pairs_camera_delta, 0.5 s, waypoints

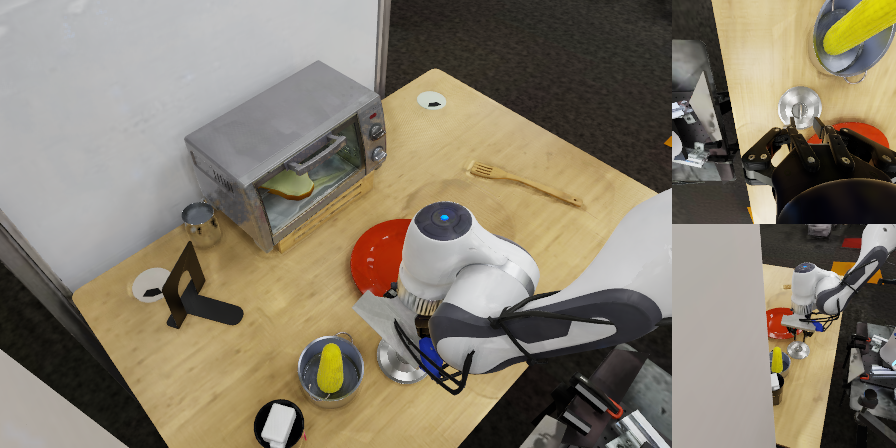R 137 208 873, 0 62 79, -67 -58 46, 38. Camera 902, 0 -62 -78

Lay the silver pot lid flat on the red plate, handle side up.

position x=-3 y=+37 z=+53 rotation rx=+0.0 ry=-1.4 rz=-1.8 grip=+1
